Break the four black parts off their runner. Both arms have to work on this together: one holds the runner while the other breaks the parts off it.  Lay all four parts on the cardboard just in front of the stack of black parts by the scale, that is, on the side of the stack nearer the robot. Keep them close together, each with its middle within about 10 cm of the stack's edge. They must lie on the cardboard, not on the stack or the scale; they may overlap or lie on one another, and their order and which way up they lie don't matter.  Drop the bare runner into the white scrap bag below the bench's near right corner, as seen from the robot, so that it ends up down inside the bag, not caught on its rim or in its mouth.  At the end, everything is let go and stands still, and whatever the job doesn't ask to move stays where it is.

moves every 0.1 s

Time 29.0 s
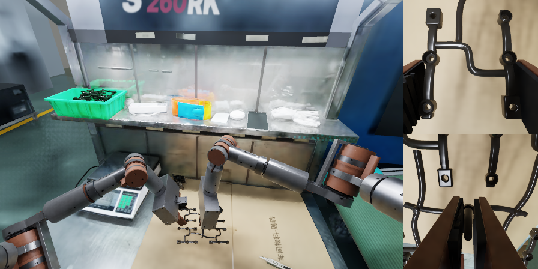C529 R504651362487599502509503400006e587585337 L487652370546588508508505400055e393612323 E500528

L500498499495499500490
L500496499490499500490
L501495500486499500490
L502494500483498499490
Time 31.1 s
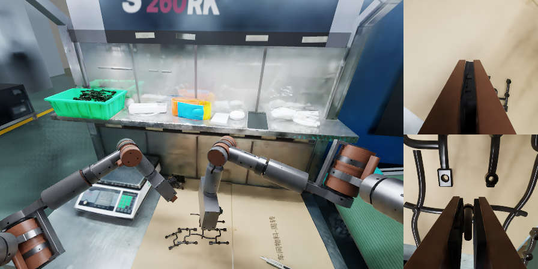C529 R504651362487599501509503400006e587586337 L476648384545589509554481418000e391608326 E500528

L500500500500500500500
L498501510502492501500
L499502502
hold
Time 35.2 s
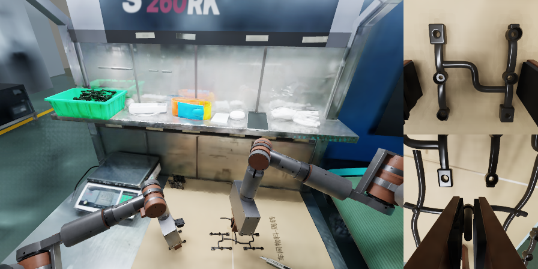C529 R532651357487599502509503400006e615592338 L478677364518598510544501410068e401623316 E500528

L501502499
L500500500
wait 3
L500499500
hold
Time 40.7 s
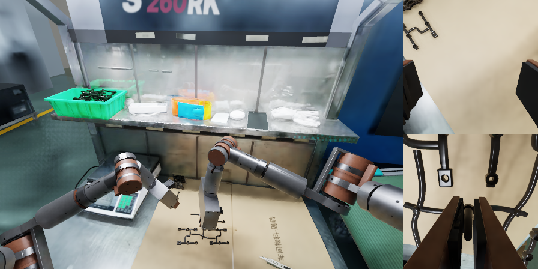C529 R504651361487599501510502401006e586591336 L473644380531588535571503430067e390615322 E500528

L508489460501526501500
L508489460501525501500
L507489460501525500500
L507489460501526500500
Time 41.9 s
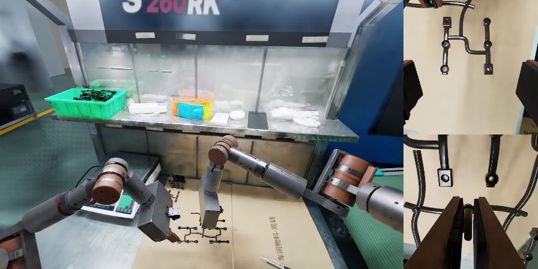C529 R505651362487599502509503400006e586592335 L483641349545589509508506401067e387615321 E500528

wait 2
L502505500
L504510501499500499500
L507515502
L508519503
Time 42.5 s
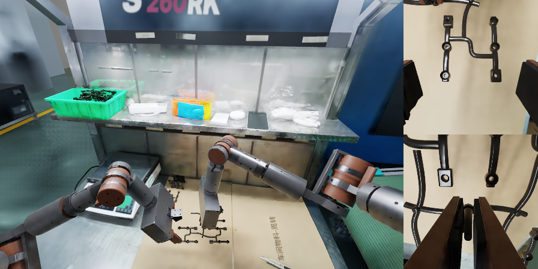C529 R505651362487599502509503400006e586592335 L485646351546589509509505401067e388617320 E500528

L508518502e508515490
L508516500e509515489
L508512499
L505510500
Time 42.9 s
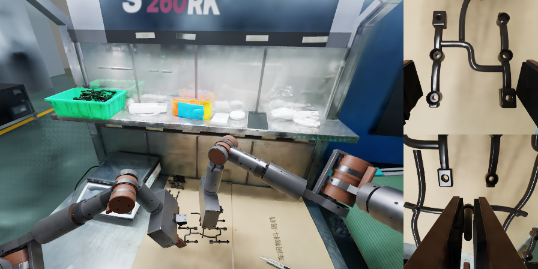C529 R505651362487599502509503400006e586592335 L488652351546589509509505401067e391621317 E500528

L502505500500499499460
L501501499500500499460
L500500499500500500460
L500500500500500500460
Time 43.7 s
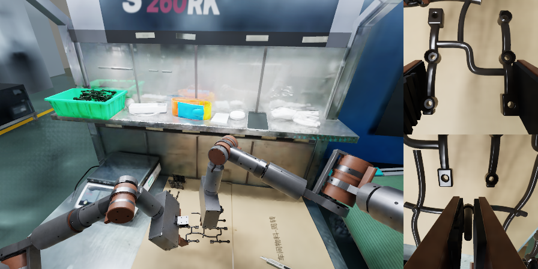C529 R505651363487599502509503400006e586592335 L489652352546587518508516402055e391624316 E500528

L501495499517502501490e505518485
L501495497517502501490
L500496497516502501490
L501498498509501500490e503512489
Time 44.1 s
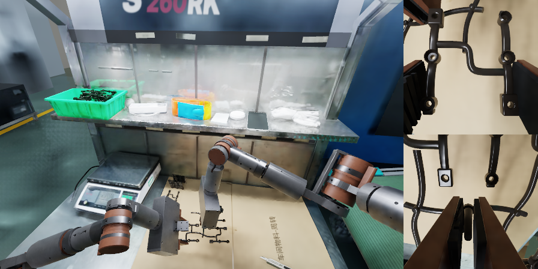C529 R505651363487599502509503400006e586592335 L489650351544582536504538408055e392629311 E500528

Le505509491
hold
hold
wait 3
L495494500
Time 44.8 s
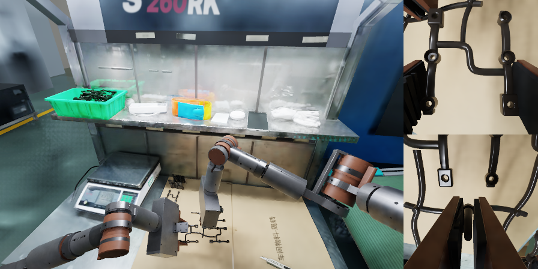C529 R505651363487599502509503400006e586592335 L489650351544582537505539408055e392631309 E500528

L490488499
L486484504499498499490e502503496
L483482509498495499490e504504495
L491493522496486497490
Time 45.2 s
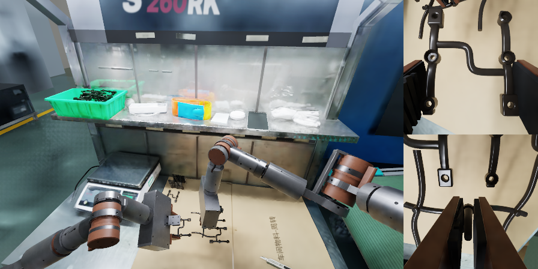C529 R505651363487599502509503400006e586592335 L482645354543582538512537408055e393632308 E500528

L499504533495479495490
L502509538494477494490
L503510540494476494490
L503510541494476495490
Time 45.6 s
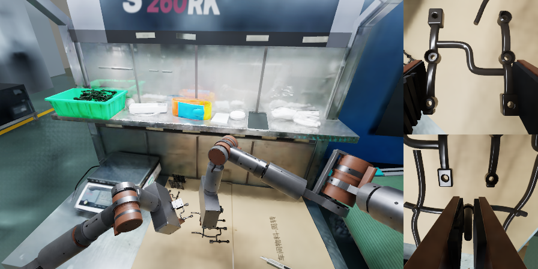C529 R505651363487599502509503400006e586592335 L482648370535582545546527415055e401632308 E500528

L503510540494476495490
L502510540494476494490
L503510540494476494490
L503510540494476494490
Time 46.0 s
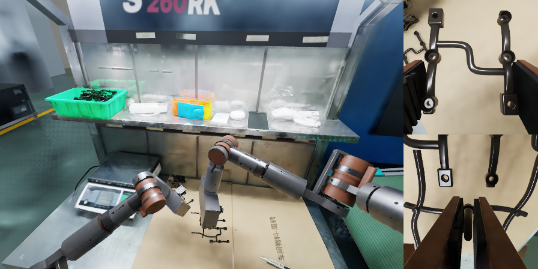C529 R505651363487599502509503400006e586592335 L482653388525583549576515436055e411629309 E500528

L503509541494476494490e518476516
L503509540494476495490e516470521
L502508541495476496490
L502511533495480496490
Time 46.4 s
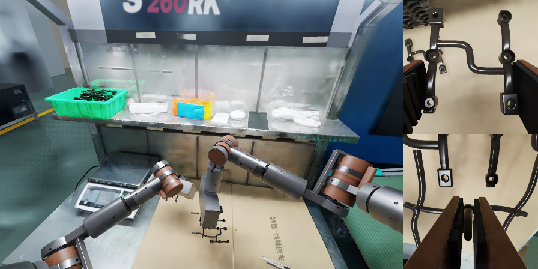C529 R505651363487599502509503400006e586592335 L482658405514586550594504466055e419618316 E500528

L502515524496484496490
L502524516498492498490e503484510
L502531510e496490509
L499527506
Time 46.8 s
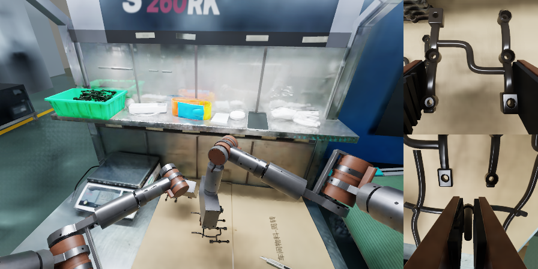C529 R505651363487599502509503400006e586592335 L484668411512587549597500476055e423613319 E500528

L500523503
L500518501
L500513499e495498503
L500507499e495497504
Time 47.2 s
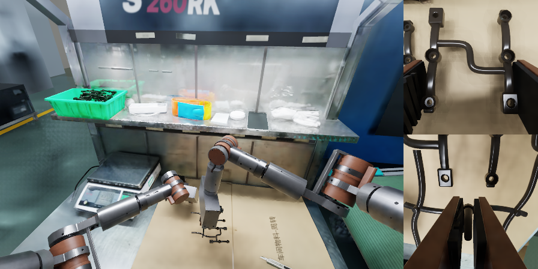C529 R505651363487599502509503400006e586592335 L484675411512587548597500476055e423612319 E500528

hold
hold
hold
hold
R500500500501490499495 L500499500500500500514
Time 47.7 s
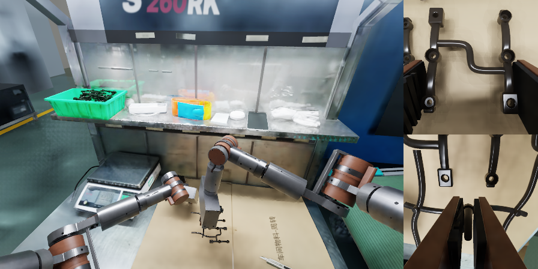C529 R505651362487599502513503401006e586592335 L484675411512587548597500476057e422612319 E500528

R500500500502480499495 L500498500500499500512
R500500500504467498495 L499492496500499500507
R500499500506455498495 L498485492
R500499500506451498495 L491473487e475503507
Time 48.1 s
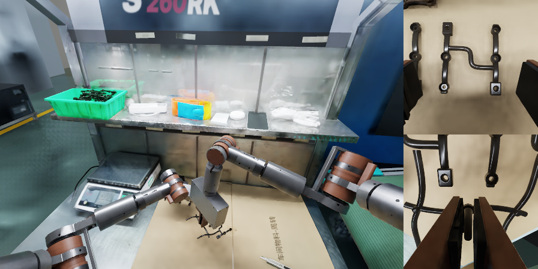C529 R505651362489599501564508424006e585589336 L483670409512587548597500477067e419613319 E500528

R500499501507449497495 L484464482e468502509
R500499501507449497495 L478459479501502500500
R500499500507448498495 L477457476501503500500
R500500501506449498495 L485468477500513501500
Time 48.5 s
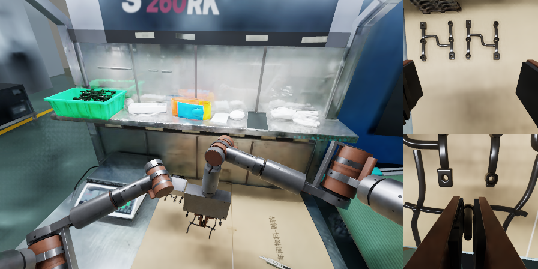C529 R504651362490599503599510495006e585586337 L476653399514586548596500471067e406615321 E500528

R500500501506449497495 L495479480500524501500
R500499501507449497495 L498484479500527502500
R500499500507449498495 L500485477501527502500
R500499501507448498495 L501486476501527501500
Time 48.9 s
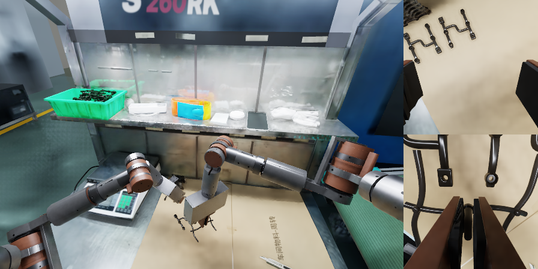C529 R504651362490599505573504569006e586583337 L476647389530587539576503435067e394613323 E500528

R500499501507448497495 L501485476500526502500
R500499500506451497495 L501484476500526502500
R500500500506452498495 L502484476500527501500
R500500501505464499495 L502484477500527502500
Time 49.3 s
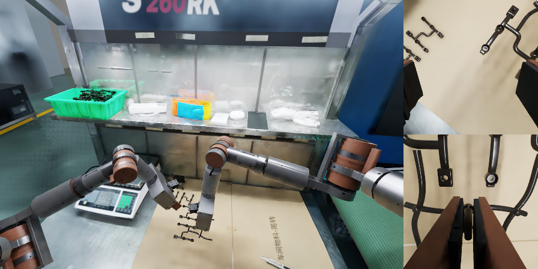C529 R504651362488599506508494600006e587581338 L478641378541588524543504410067e387609325 E500528

R501500501503475499495 L502484477500527502500
R500499500501488499495 L503487478500525501500
L503491480500523501500
L506502490500512501500
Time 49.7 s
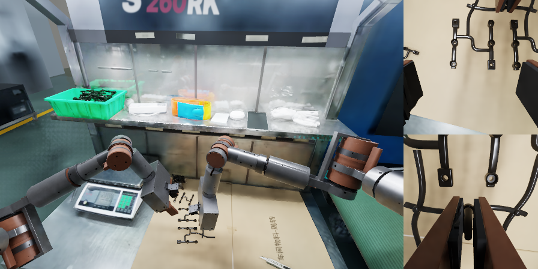C529 R504651362488599506492493599006e587580338 L479637370545589509510505401067e386603327 E500528

L508513498
L505510499
L502503499
hold
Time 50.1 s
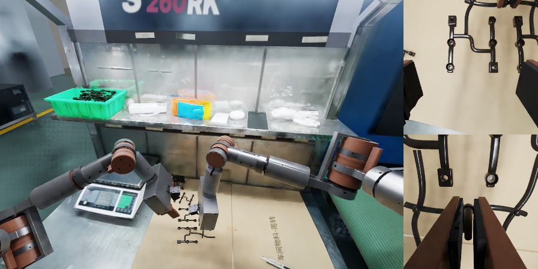C529 R504651362488599506492493599006e587580338 L481640370544589509509505401067e387605327 E500528

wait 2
L502505500
L505510500499501500500
L508516499498502500500
L510519500
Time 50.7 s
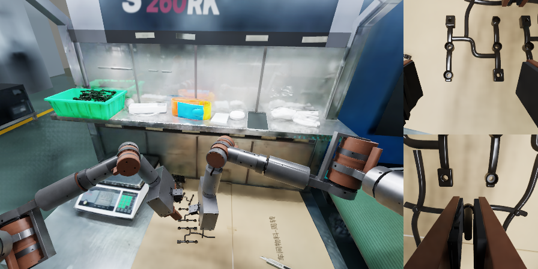C529 R504651362488599506492493599006e587580338 L483645370545589507508504400067e389606327 E500528

L509519500
L508517499
L507513499
L506510500
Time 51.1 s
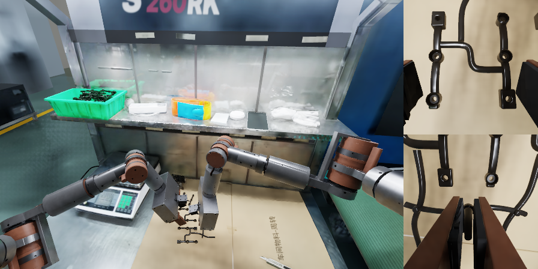C529 R504651362488599506492493599006e587580338 L486651371545589507508504400067e391609325 E500528

L503505500499500500460
L501502499499500500460
L500500500500500500460
L500500500500500500460
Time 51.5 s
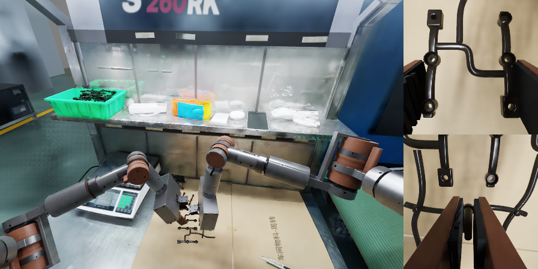C529 R504651362488599506492493599006e587580338 L487652370545589506508503400055e392609325 E500528

L500499500500500500460
L500498500495500500490
L500497500490499499490
L500495500486498499490
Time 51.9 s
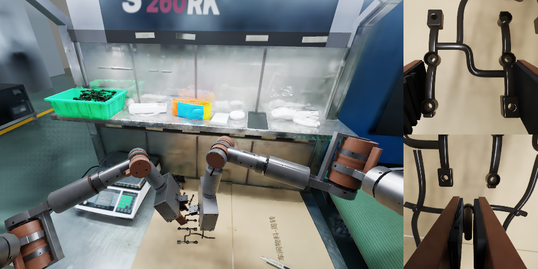C529 R504651362488599506492493599006e587580338 L487652370546589497509492401055e395607326 E500528

L501493500483498500490
L502492501483498500490
L502493501485498499490
L502495501492499499490
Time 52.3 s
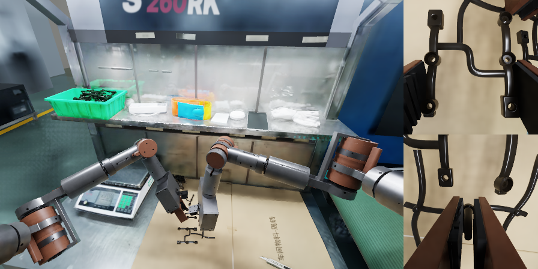C529 R504651362488599506491493599006e587580338 L487650370547586479511470405055e401600329 E500528

L501497501
hold
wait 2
L495494500
L490488499
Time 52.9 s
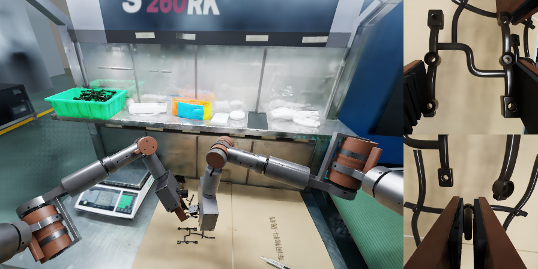C529 R504651362488599506492493599006e587580338 L487648369548585477510469405055e401600329 E500528

L485484504500497500490
L480483509501494501490
L484493517504485502490
L489504524505478503490
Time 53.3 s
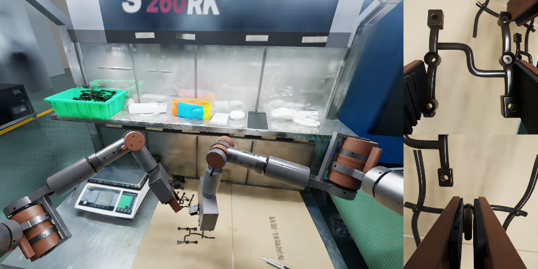C529 R504651362488599506492493599006e587580338 L480643375549586489527473408055e394600329 E500528

L489510526505476504490
L490511528506475504490
L491511528506476503490
L491511528505476503490
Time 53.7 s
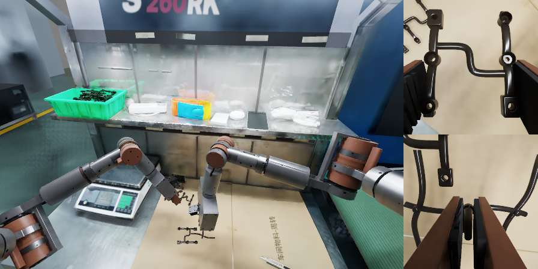C529 R504651362488599506492493599006e587580338 L476647387544589514561482423055e390605327 E500528

L491511528505476504490
L491511528506475504490
L491510528506475504490
L492510527505476504490
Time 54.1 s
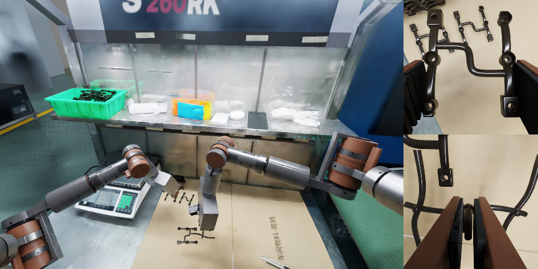C529 R504651362488599506492493599006e587580338 L470652400528589535587492451055e393608326 E500528

L492510527505476503490
L492510527506476503490
L494514522505479503490
L497517517504482503490
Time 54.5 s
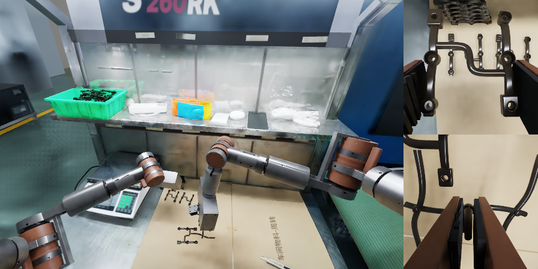C529 R504651362488599506492493599006e587580338 L466657411509587549598499483055e401609325 E500528

L499524512502491502490
L501531508
L499529505
L499524503
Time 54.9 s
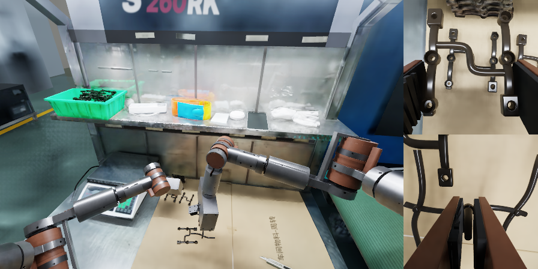C529 R504651362488599506492493599006e587580338 L466668414506586550599500487055e406611323 E500528

L501518501
L500514500
L500507500
hold
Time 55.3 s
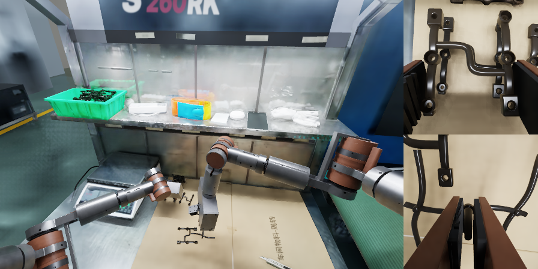C529 R504651362488599506492493599006e587580338 L466673415506586550599500487055e407613323 E500528

hold
hold
L500499500500499500514
L500499500500499500512
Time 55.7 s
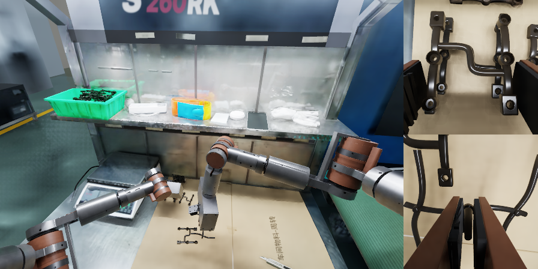C529 R504651362488599506492493599006e587580338 L466673415506586550599500487064e406613323 E500528

L500492496500500500507
L498486492
L497474486
L496465481
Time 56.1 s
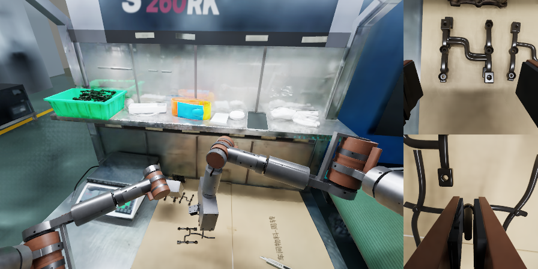C529 R504651362488599506492493599006e587580338 L466665409506587550599500487067e403613322 E500528

L498461472500501500500
L500460466500502500500
L503469467500513500500
L505479469500524501500
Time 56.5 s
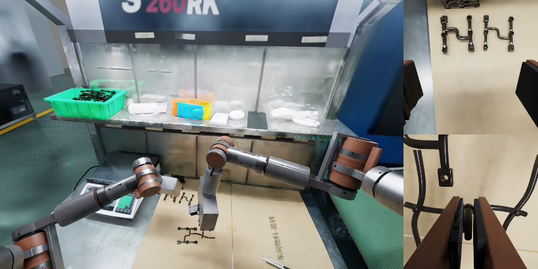C529 R504651362488599506492493599006e587580338 L468650396513587548596501473067e396614322 E500528

L505486468500526502500e478506497
L507488466501525501500e482506496
L508489464500525501500
L507489465500525502500
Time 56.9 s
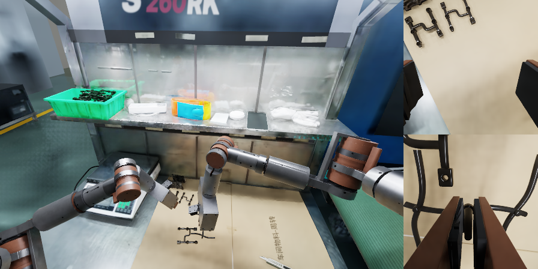C529 R504651362488599506492493599006e587580338 L472645381529587540578503438067e388615321 E500528

L509488465500525501500
L508489465500526501500
L508489465500526502500e495499500
L508489465500525502500e500499500
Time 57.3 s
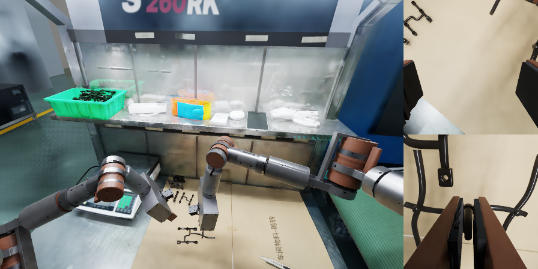C529 R504651362488599506492493599006e587580338 L475641366539588527548505412067e383613322 E500528

L509487464500525501500
L508488464500525501500
L509493470500522501500
L509497475500519501500
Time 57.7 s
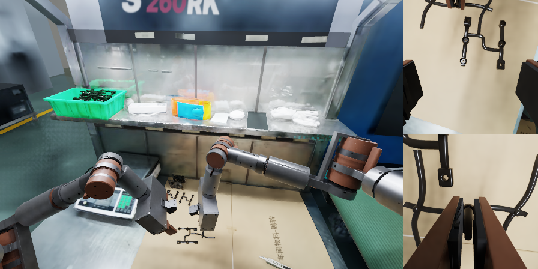C529 R504651362488599506492493599006e587580338 L480637351545589511514505401067e384611323 E500528

L509506487500510501500e511507497
L508513498e512514493
L505509499
L501502500
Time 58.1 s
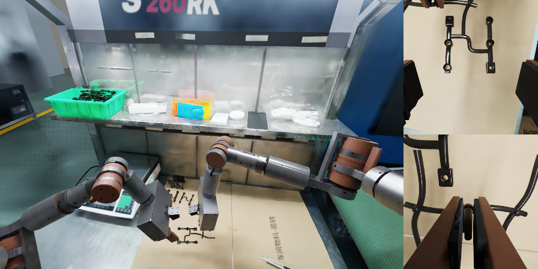C529 R504651362488599506492493599006e587580338 L482641349544589508508505400067e386614322 E500528

hold
hold
L503505500
L505511501
L508516501499500500500
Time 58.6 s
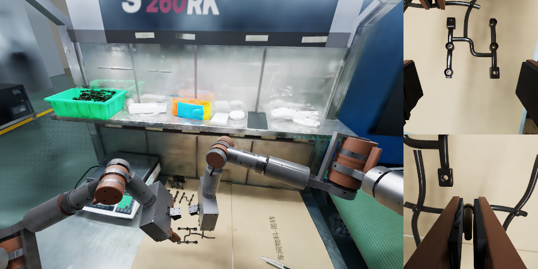C529 R504651362488599506492493599006e587580338 L484644350545589509509505401067e387615321 E500528

L510520501
L509518501e511515490
L508516500e511515489
L508513500
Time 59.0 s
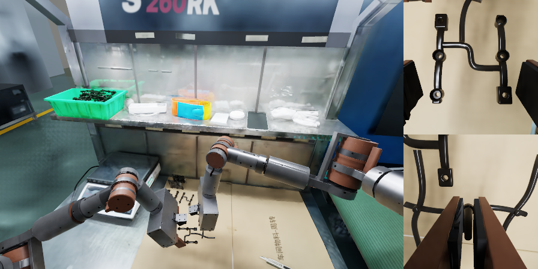C529 R504651362488599506492493599006e587580338 L488651351544589508508505400067e391620319 E500528

L505510500
L502505500500500500460
L501501500500500500460
L500500500500500500460
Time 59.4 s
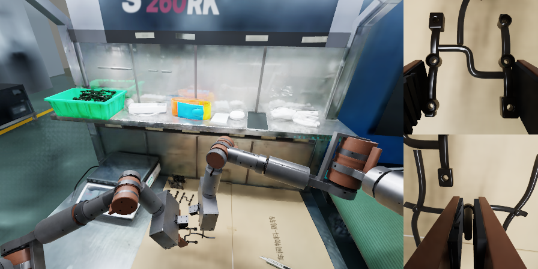C529 R504651362488599506492493599006e587580338 L489653351545589508508505400055e392621318 E500528

L500500500500500500460
L500500500500500500460
L500498501505501500490
L500497501510501500490
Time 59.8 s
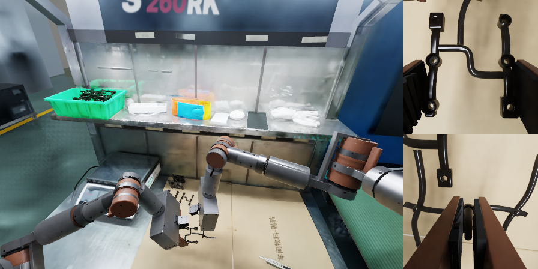C529 R504651362489599506492493599006e587580338 L489652351545589512507510401055e392622317 E500528

L500496499514502501490e503515488
L501495499517502501490e506519484
L502495498516502500490
L501496498515502500490
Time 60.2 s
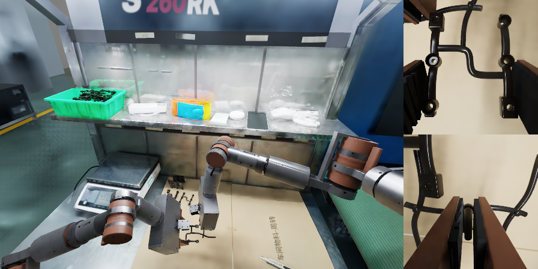C529 R504651362489599506492493599006e587580338 L490650351544584532504534406055e393627313 E500528

L500498498509501501490e504512488
L500501498e506509491
hold
hold
